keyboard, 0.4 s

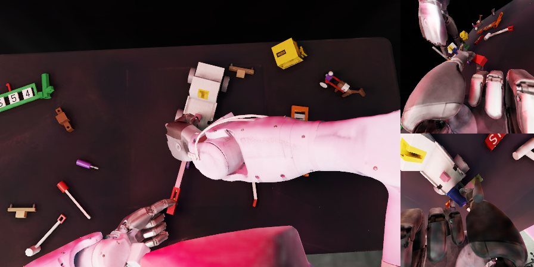R -22 872 177, 14 87 48, 97 -2 -25, 24, tips -51 -72 198, -47 -105 199, -28 -75 101, -8 -76 93, 11 -84 84. L -65 876 12, 87 -7 49, 14 99 -10, 10, tips -43 86 191, -43 104 190, -28 79 97, -7 80 91, 12 87 82. Camera 946, 0 98 20, 100 0 0

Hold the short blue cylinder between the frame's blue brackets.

R> s1 x24 L> d2 r1 s1 i1 l5 x10
